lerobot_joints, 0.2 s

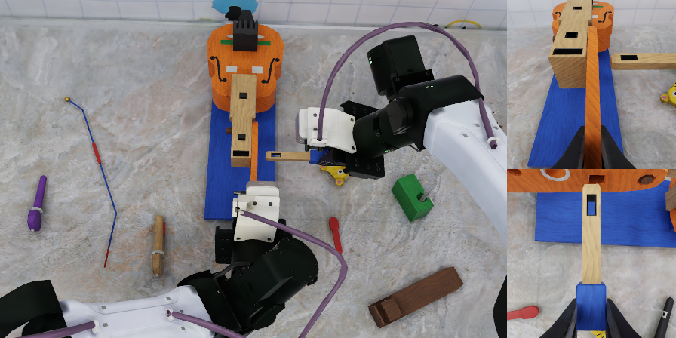R joints 16 111 92 -51 -27 -73, 404 -112 123, 17 51 -85, 98 0 19, 19. L joints -61 107 55 15 -54 -31, 331 -6 109, 94 0 -34, -1 -100 -1, 9. Camera 1 8 841, 47 -2 -88, 1 -100 2
{"right_j1.pos": 16.1, "right_j2.pos": 111.4, "right_j3.pos": 91.6, "right_j4.pos": -50.9, "right_j5.pos": -27.0, "right_j6.pos": -72.6, "right_grip.pos": 20, "left_j1.pos": -61.5, "left_j2.pos": 106.7, "left_j3.pos": 54.9, "left_j4.pos": 15.1, "left_j5.pos": -54.4, "left_j6.pos": -30.6, "left_grip.pos": 10}

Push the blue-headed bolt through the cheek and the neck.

{"right_j1.pos": 17.0, "right_j2.pos": 113.6, "right_j3.pos": 93.4, "right_j4.pos": -50.9, "right_j5.pos": -25.8, "right_j6.pos": -70.8, "right_grip.pos": 0, "left_j1.pos": -61.5, "left_j2.pos": 106.7, "left_j3.pos": 54.9, "left_j4.pos": 15.1, "left_j5.pos": -54.4, "left_j6.pos": -30.6, "left_grip.pos": 0}
